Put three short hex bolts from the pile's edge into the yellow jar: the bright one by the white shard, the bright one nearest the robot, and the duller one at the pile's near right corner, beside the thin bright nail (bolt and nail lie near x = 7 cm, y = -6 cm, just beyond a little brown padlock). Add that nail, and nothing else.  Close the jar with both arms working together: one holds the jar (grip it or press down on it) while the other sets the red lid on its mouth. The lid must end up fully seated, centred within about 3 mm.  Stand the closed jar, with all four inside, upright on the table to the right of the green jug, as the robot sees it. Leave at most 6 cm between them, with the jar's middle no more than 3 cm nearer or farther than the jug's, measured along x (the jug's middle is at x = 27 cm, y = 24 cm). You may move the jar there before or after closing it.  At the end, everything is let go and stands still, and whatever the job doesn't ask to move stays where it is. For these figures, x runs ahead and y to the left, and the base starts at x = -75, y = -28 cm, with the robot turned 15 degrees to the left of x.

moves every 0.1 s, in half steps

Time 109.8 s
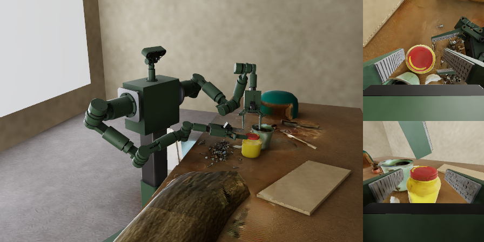C520 R596676684598518506506500400086e452683635 L600669681496591459401500511083e584652750 E500526

done
